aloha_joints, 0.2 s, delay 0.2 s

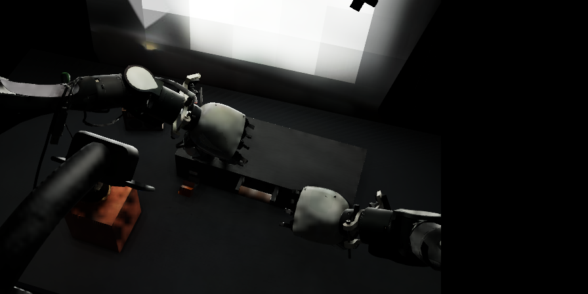R joints -47 -54 74 -69 53 -49, 415 -217 44, -11 9 -99, 18 98 7, 8, tips -48 -88 63, -48 -53 67, -30 -74 2, -42 -74 -12, -52 -71 -29. L joints 29 -82 95 107 -40 -1, 493 14 81, 9 3 -100, 12 -99 -1, 8, tips 12 -86 74, 12 -51 75, 18 -73 14, 36 -72 5, 55 -70 -2. Camera -148 -204 938, 60 20 -77, 31 -95 0
[0.511, -1.438, 1.653, 1.872, -0.704, -0.009, 0.08, 0.012, -0.086, 0.074, 0.012, -0.051, 0.075, 0.018, -0.073, 0.014, 0.036, -0.072, 0.005, 0.055, -0.070, -0.002, -0.815, -0.946, 1.290, -1.200, 0.918, -0.850, 0.09, -0.048, -0.088, 0.063, -0.048, -0.053, 0.067, -0.030, -0.074, 0.002, -0.042, -0.074, -0.012, -0.052, -0.071, -0.029]

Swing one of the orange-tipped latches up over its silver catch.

[0.522, -1.443, 1.659, 1.885, -0.709, -0.014, 0.06, 0.012, -0.087, 0.074, 0.012, -0.051, 0.076, 0.018, -0.073, 0.014, 0.036, -0.072, 0.006, 0.055, -0.070, -0.002, -0.715, -0.939, 1.319, -1.289, 0.916, -0.755, 0.06, -0.048, -0.089, 0.063, -0.048, -0.053, 0.067, -0.030, -0.074, 0.002, -0.042, -0.074, -0.012, -0.052, -0.071, -0.029]
